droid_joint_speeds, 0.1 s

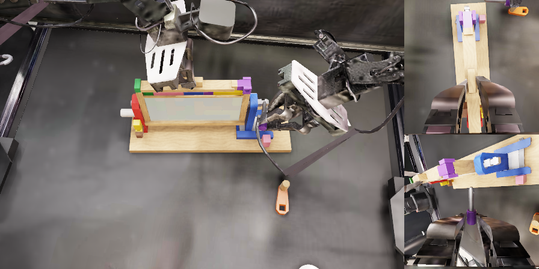R joints -29 -16 44 44 31 34, 113 -114 170, -3 68 -73, -11 -73 -68, 13. L joints 24 12 -1 -8 61 21, 173 21 189, -1 -32 -95, -100 -4 2, 10. Camera -168 -42 699, 42 5 -90, 11 -99 -1

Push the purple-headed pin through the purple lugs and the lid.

[-0.02, 0.08, -0.08, 0.13, 0.02, -0.34, 1.00, -0.01, -0.01, 0.01, 0.00, -0.01, -0.01, 1.00]
